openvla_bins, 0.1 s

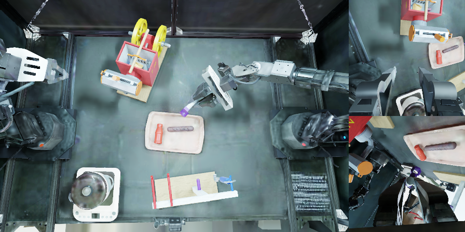R 60 -43 721, -78 37 50, 59 69 42, 13. L -288 -103 540, 25 9 96, 94 21 -27, 33. Camera 850, 4 -22 -97

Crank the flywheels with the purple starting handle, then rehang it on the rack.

128 120 131 122 136 137 0 128 128 128 128 128 128 139
